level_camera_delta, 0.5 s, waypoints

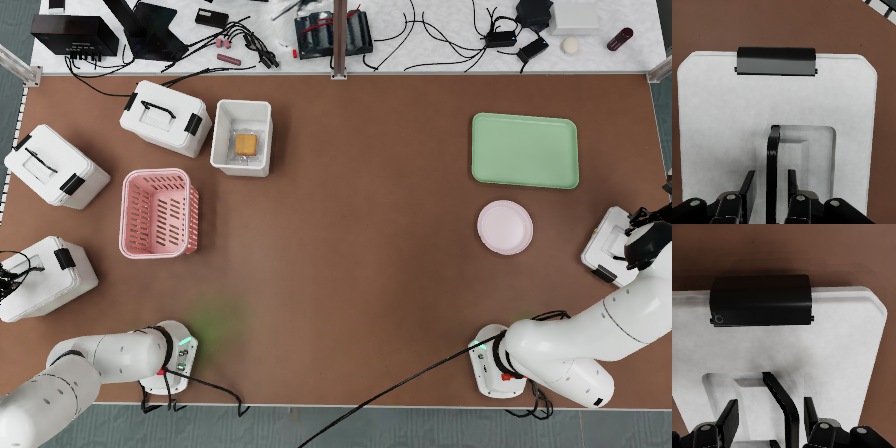R 990 1231 204, -24 91 -33, 81 -1 -59, 53. L -938 1121 55, -2 100 -1, -54 0 84, 28. Camera 1302, 0 98 19, 100 0 0

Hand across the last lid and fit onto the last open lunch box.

R500500500500500500447 L519458514500502499523
